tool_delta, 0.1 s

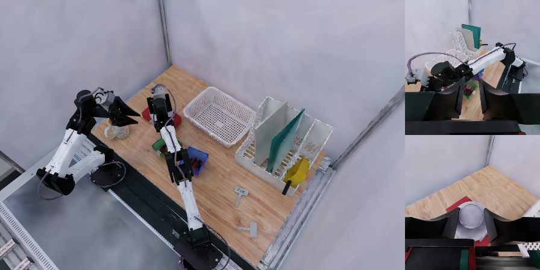R -233 1086 922, -24 24 94, 97 -1 24, 61. L -281 882 669, 100 0 -6, -6 1 -100, 30. Camera 1235, 0 84 55, 100 0 0

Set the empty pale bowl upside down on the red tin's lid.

R478501503500495500459 L500500500500500500499
